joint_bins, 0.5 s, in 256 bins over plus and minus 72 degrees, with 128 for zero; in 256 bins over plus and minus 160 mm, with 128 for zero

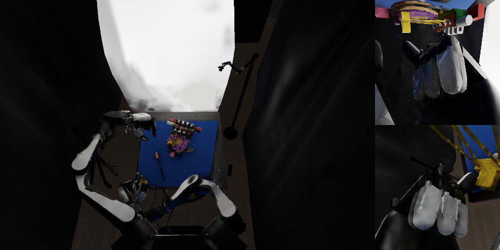R joints -39 -149 78 -111 -77 -40, 230 221 14, 44 -25 -86, -49 -87 0, 33, tips 47 103 67, 49 45 72, 27 75 4, 40 74 -11, 54 71 -26. L joints 15 -64 103 -85 61 118, 439 166 155, -73 -62 -29, 65 -76 0, 30, tips 29 -103 72, 28 -50 74, 13 -73 13, 26 -76 -3, 41 -77 -14. Camera -139 -24 1206, 53 0 -85, 0 -100 0

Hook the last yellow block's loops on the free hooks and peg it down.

128 127 129 128 128 128 0 128 122 127 128 133 126 128 128 128 128 128 128 128 128 128 128 128 128 128 128 128 94 128 128 128 128 128 128 128 128 128 128 128 128 128 128 128
